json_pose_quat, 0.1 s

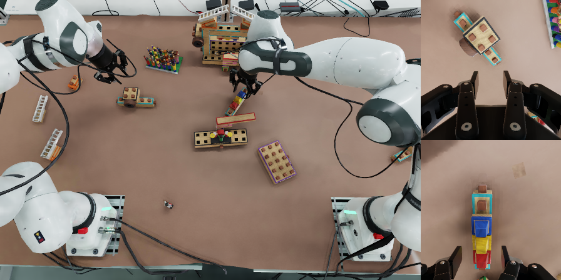R 492 -61 89, -23 13 -96, -53 -85 1, 56. L 489 408 208, -1 -23 -97, 77 -63 14, 37. Camera -49 58 1044, 33 1 -95, 1 -100 -1
{"right": {"position": [0.492, -0.061, 0.089], "rotation": [0.033, -0.953, 0.272, 0.128], "gripper": 0.056}, "left": {"position": [0.489, 0.408, 0.208], "rotation": [0.101, 0.900, 0.421, -0.052], "gripper": 0.037}}

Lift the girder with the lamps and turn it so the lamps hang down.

{"right": {"position": [0.486, -0.054, 0.048], "rotation": [0.035, -0.953, 0.276, 0.124]}}
